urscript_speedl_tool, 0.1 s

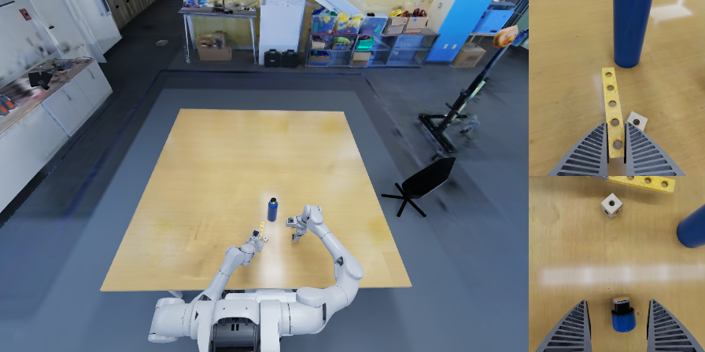R 217 1313 611, -16 98 8, 1 -8 100, 80. L -2 1336 591, 19 78 60, 95 0 -31, 22. Camera 1401, 2 77 64, 100 -2 0

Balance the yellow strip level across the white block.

speedl(in_tool([-0.086, 0.023, -0.030, 0.00, -0.08, -0.20]), a=5) # right
rq_move(82) # right
speedl(in_tool([-0.056, 0.078, 0.003, -0.11, 0.04, 0.12]), a=5) # left
rq_move(236) # left
